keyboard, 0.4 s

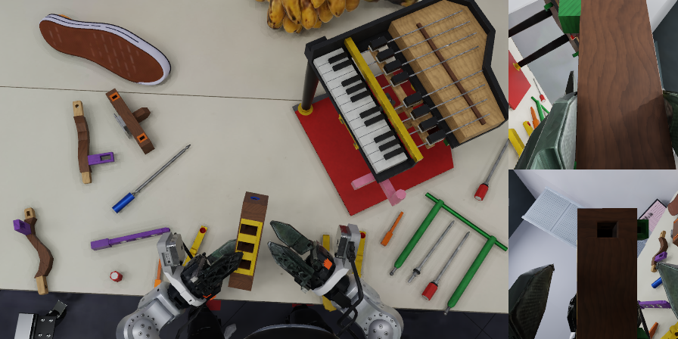R 33 769 142, -76 -32 56, 6 83 55, 77. L -22 786 127, 76 -39 51, -7 -84 -54, 50. Camera 933, 0 95 31, 100 0 0

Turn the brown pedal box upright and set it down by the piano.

R> a9 r3 w6 x1 L> x42
